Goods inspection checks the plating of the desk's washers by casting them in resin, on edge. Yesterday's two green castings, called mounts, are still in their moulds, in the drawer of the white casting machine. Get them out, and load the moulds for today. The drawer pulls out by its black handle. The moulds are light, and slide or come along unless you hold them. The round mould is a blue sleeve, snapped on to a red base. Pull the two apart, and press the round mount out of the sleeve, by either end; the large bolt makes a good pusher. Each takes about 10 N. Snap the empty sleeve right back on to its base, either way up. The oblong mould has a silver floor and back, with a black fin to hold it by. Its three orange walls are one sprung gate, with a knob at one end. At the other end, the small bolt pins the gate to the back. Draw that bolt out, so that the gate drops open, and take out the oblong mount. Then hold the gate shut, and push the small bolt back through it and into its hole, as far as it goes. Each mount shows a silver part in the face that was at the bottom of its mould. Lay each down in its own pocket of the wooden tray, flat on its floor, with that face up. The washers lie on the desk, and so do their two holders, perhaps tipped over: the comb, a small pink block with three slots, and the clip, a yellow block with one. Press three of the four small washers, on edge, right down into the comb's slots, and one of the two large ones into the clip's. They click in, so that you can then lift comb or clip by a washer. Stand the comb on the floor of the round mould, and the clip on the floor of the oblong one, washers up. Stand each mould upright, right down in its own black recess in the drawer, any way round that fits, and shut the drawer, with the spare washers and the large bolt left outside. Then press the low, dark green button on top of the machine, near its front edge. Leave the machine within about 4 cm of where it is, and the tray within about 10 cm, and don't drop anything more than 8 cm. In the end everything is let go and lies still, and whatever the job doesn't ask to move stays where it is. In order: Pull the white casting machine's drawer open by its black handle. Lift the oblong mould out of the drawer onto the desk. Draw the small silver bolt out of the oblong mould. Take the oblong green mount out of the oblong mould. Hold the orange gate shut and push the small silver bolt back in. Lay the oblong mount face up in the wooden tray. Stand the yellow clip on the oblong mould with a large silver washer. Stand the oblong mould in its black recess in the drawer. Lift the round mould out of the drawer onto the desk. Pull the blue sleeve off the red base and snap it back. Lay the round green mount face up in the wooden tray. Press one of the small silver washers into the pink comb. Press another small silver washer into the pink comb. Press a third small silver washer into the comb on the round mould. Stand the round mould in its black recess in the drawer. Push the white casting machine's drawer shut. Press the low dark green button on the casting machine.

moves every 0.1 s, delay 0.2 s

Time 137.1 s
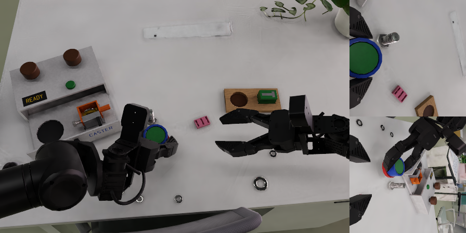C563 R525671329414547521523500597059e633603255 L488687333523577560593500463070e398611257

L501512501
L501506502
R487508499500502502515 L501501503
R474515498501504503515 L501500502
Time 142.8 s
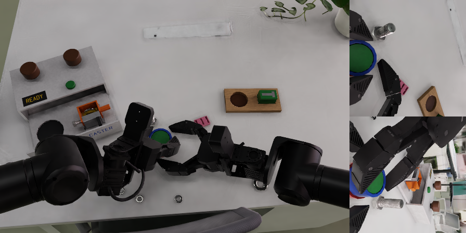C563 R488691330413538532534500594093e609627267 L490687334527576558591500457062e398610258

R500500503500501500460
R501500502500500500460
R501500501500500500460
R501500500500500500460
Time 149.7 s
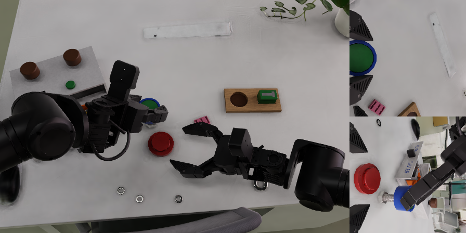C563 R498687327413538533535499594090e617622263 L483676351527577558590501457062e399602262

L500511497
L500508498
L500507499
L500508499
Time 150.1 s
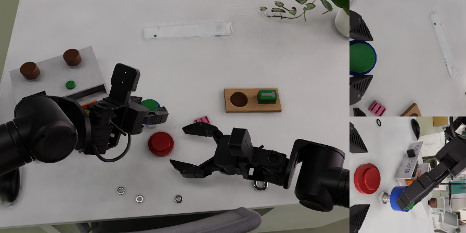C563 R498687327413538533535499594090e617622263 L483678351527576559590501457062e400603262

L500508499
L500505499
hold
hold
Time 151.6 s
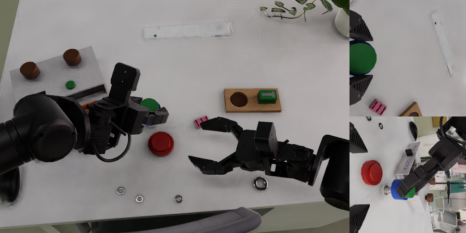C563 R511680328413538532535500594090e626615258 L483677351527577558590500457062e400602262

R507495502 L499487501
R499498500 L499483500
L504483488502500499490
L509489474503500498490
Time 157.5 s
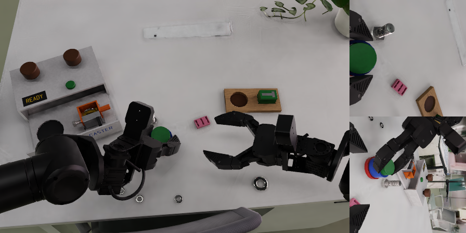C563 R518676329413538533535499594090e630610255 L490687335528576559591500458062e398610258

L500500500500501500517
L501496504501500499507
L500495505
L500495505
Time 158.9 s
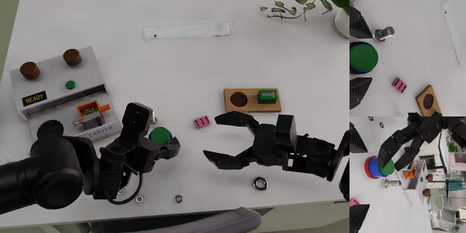C563 R518676329413538533535499594090e630610255 L489683332527575560590502457071e396608257

L502494504502500499460
L502495503501500499460
L501495503501500500460
L501495503501500500460
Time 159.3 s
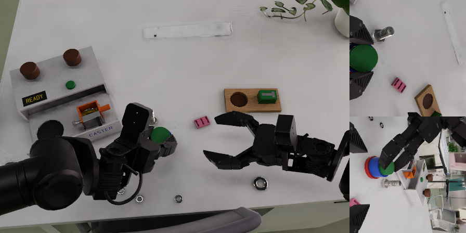C563 R518676329413538533535499594090e630610255 L489682332527575560590502457050e396608256

L501495503501500500460
L501495503
L501495503
L502496503
L502497502
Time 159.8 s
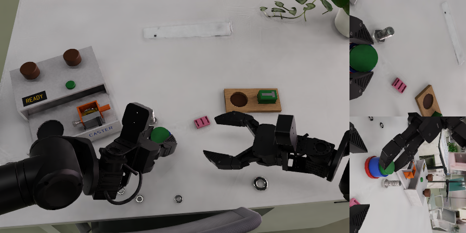C563 R518676329413538533535499594090e630610255 L489682332527575560590502457050e396608256

L501498502
L501498502
L501498502
L501498502
L500498502
L500498502
L500498502
L500498501
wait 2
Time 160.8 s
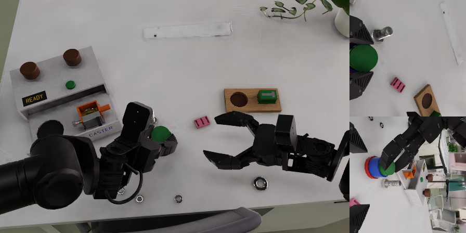C563 R518676329413538533535499594090e630610255 L490682333527575561590502457050e396608257

hold
R502499500494503506500 L500494501
R503497499488506511500 L500488501
R505499498486506511495 L500479501500499499490
R505497498487506511495 L501474500499499498490
R507497500487507512494 L504481501496495493490
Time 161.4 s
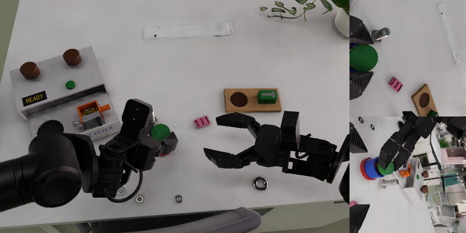C563 R518675329411532533539514591090e630611255 L490678333527575561591501458050e396606257

R506498499487507512500 L506492502493492489490
R506499499487507511495 L507500500491490487490
R506497498487506512500 L507500501491490487490
R505497497487506512495 L507500500491490487490
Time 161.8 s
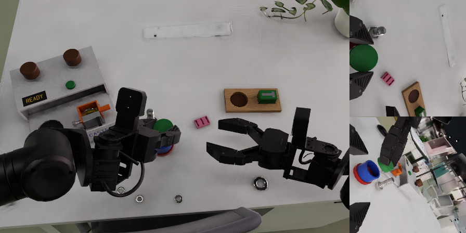C563 R520673329410524536543538582084e631612253 L492672333532576557593487465050e395605256

R505498498487507512500 L507500501491490487490
R504496498487507512495 L507500500491490487490
R505497498487506512500 L507500501492490487490
R505496498487506512495 L508500500491491486490
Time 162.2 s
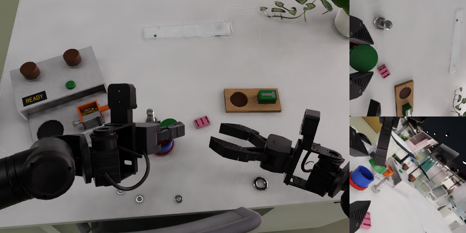C563 R522671329410515541541561568079e631613251 L496671333538576553592466482050e395608255

R505497498486507512500 L508500499491491486490
R505496498487506512500 L506500501491490487490
R505497498487506512500 L507500500491490487490
R505497498487506511500 L509499500491491487490
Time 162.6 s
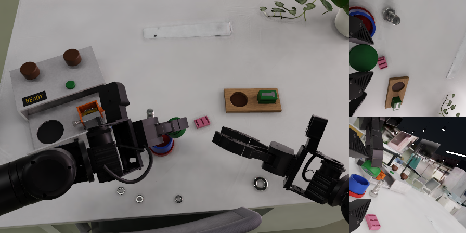C563 R523669328412508547534580550074e632614249 L499671333546574549585447501050e395611254

R504496497487506512500 L511499498491491487490
R505496498487506512500e503502490 L510499499492490487490
R505497497486506512500 L510499498491491486490
R505497498486507512500 L510499498491491486490
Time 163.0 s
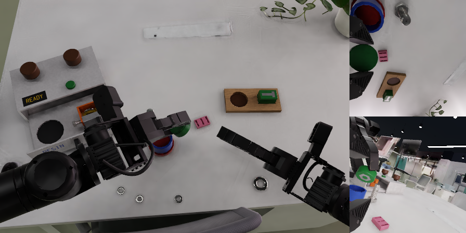C563 R525667328416503554523592530074e633614247 L502670334553570548571433520050e396615252

R504497498487507512500 L509499500492490487490
R504496498487506512500 L511499498491491486490
R505496498487506512500 L511499498491491486490
R503497498493504506500 L509498500491491487490
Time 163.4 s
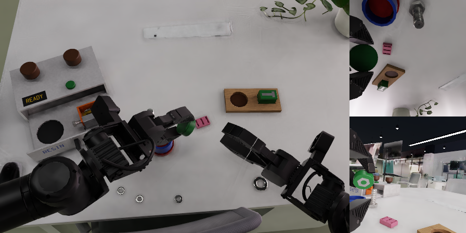C563 R527666328421500562507599509074e634614244 L505669334560565547553424538050e397619251

R501500498 L510498499491491487490
L509498500492490486490
L510499499491491486490
L509499499492492488490
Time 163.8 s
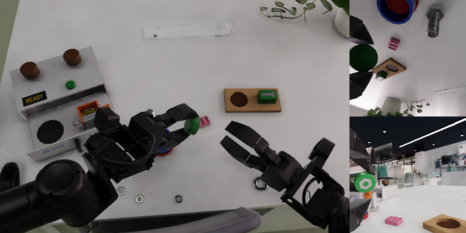C563 R527665327424500565500600500074e634613243 L509668334565558548530421554050e399623250

L508497500493492489490
L507499499494494491490e509521488
L506499499495494491490e511525486
L506500499493492490490
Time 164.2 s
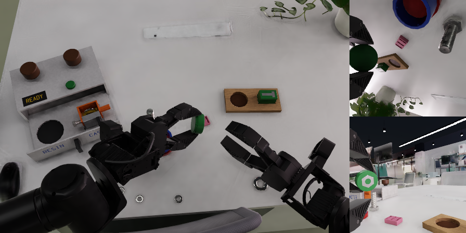C563 R528665327424500565500600500074e634613243 L512668334569552550510424565050e402629248

L505500500494493491490
L505498500498497495490e508513492
Le505509493
hold
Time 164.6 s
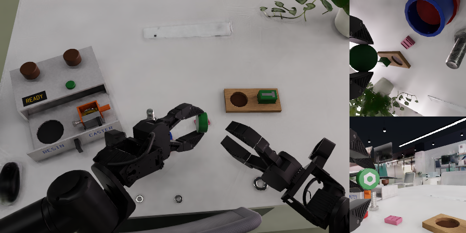C563 R528665327424500565500600500074e634613243 L514667334570548553496429570050e405636244

hold
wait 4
R492500507
R485501512500499500500
R483498514
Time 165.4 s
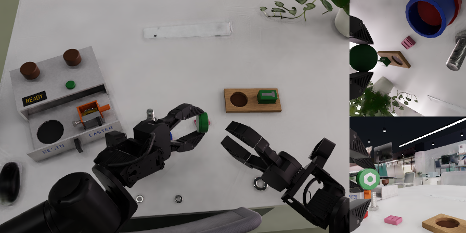C563 R527666328424501565501600500074e634614243 L514667334570547553495429570050e406638243

R487498512
R490498509
R492499508
R493499507
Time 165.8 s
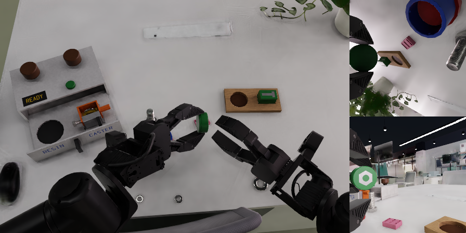C563 R522666332424501565501600499074e631618246 L515667334570547553495429570050e406638243

R493498506
R494498506
R495498506
R496499504
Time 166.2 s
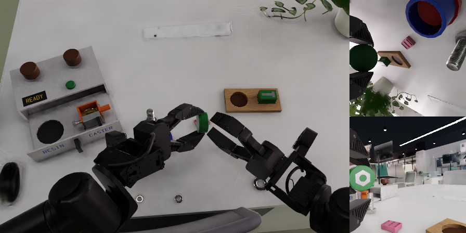C563 R519666334424501564500600499074e629620248 L515667334570547553495429570050e406638243

R496499504
R497499504
R498498503501500501460
R499499501501500501460
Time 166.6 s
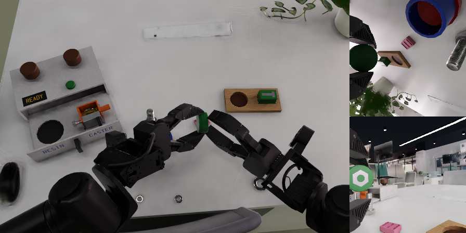C563 R518666335424501565500600500074e628621248 L515667334570547553495429570050e406638243

R499499501500500500460
R498499500500500500460
R498499500500499500460
R499499500500499500460
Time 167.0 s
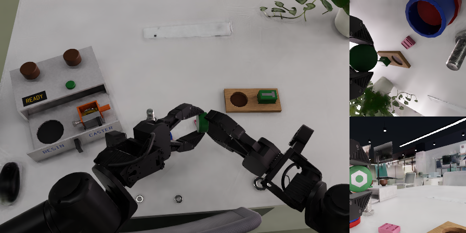C563 R518666336424500565500600500049e628621249 L514667334570547553495429570050e406638243

hold
hold
hold
hold
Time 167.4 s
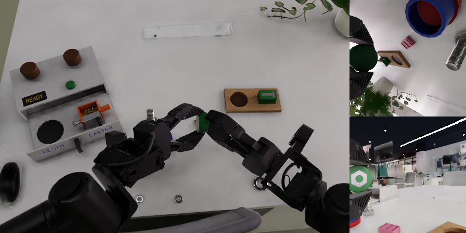C563 R518666336423500564500600500049e628621249 L514667334570547553495429570050e406638243

L500500499500500500521
L500500499500500500521
L500500499500500500519
L499501500500500500508
hold
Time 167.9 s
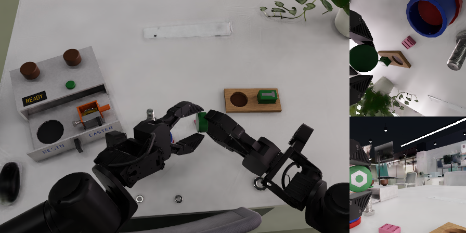C563 R518666336423500564500600500049e628621249 L515667334571547553495429570065e406638243

hold
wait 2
L491495495
L483490489
R505500495 L480486487
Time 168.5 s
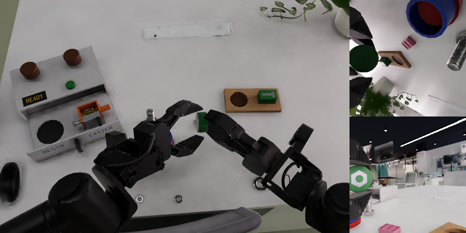C563 R518666336423500564500600500049e628620249 L514667334571547553495429570070e406637242

R511500490 L481485486e489502477
R513505496502497494490 L482493488506505503500e487500475
R511509505505493488490 L484503489511510505500
R512506513507492485490 L480509492513510508495
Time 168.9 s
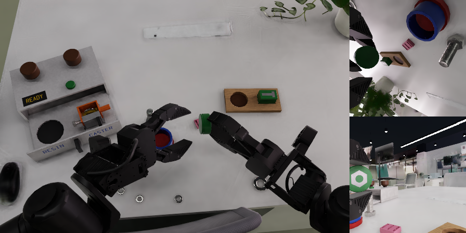C563 R520665334422500563501600501049e630619248 L507662328571547552497428569070e399635235

R514506514507492484490 L481509491514510508495
R513505513507491485490 L483508490513511507493
R513505514507491485490 L481509490513511507495
R513505515508492485490 L481506492514510508494
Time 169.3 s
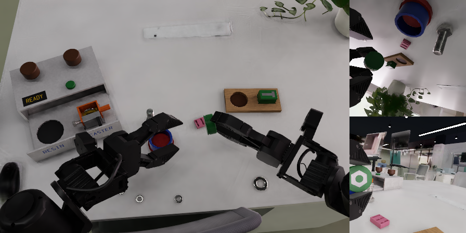C563 R523668337416511553520597511049e631614250 L500664324575544550514416552066e392628229

R513505515508492485490 L481506491513510508500
R513506513507492485490 L482503491513511507495
R512505514507492485490 L480502492513511508500
R511505514507491485490 L480501492514511508495
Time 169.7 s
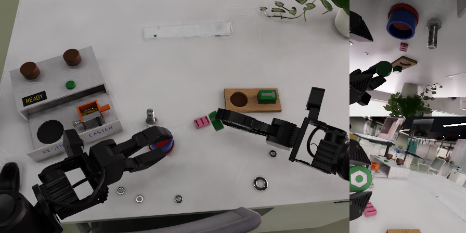C563 R527671341413524544538589525049e631611254 L493666319578542546530410531060e386620225

R511504514507491485490 L481500492514511507500
R512504515507492485490 L481501492514510507494
R511504514507492486490 L481500492514510507500
R511504514507492486490 L481499492513511507494
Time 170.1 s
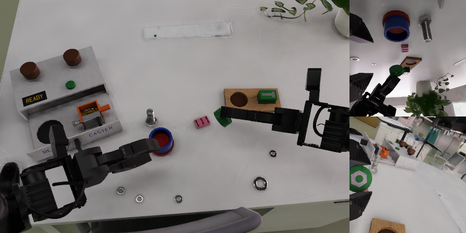C563 R531674345415539535551576540049e629608258 L486666315581542541544410506055e383614223

R511504513507491485490 L481499493514511507500
R511504513507491485490e493499511 L481499493514510507495
R510503514507492486490e492499511 L481500492514510507500
R510503514507492487490 L482500492514511508495
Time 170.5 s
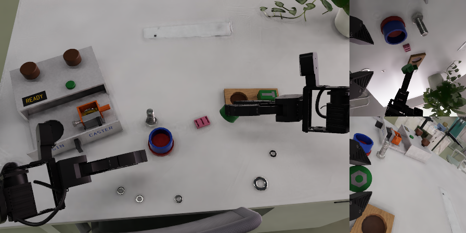C563 R536677350421554529560559555049e627605263 L479666310583543536552417481049e381608221

R510504513507491486490 L482501492514511508500
R510504513507491485490 L483501493514510507495
R510504512507491485490 L484503494514510506500
R510504512507492486490 L486507493514511507500
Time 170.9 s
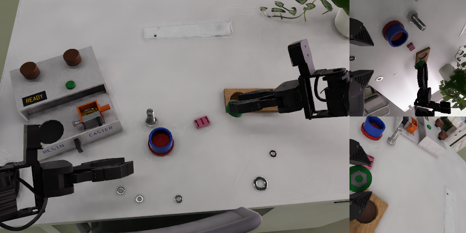C563 R540679355430567525562540568049e623604268 L472667306583545532555429455044e379603219

R510505512507492486490 L486509493514510507500
R510505512506491486490 L487510493513510507500
R510504512506491485490 L487512493513511507500
R511504513507491485490 L488512495514511506500
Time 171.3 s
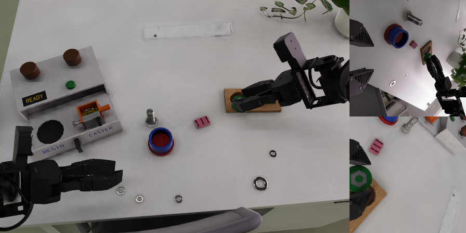C563 R544682359442577524558519579049e620602273 L466670303583548528553447434041e378601218

R510505512507491486490 L488515495513510506500
R506504507504495492490 L490517494513510507500
R502501502 L492517494514511507500
R502500501 L493515495512510506500
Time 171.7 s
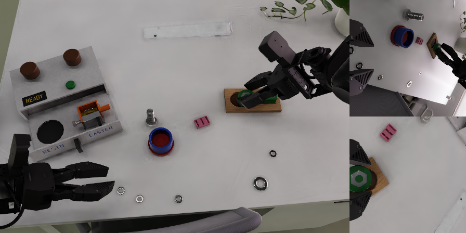C563 R548683364454585526550501587049e616599276 L461675300582552524545468417041e378601217

R502500501 L494513497510508504500
R502500501 L495510498508507503500
R502500501 L497507498504504502500
R502500500 L498505499504503502500
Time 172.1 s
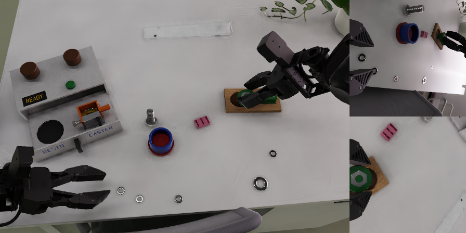C563 R548683364455585526549500587049e616599277 L457681298581555522535486407041e379603217

L498505498505503502500
L498505498505503502500
L498506499505503502500
L498506499505504502500
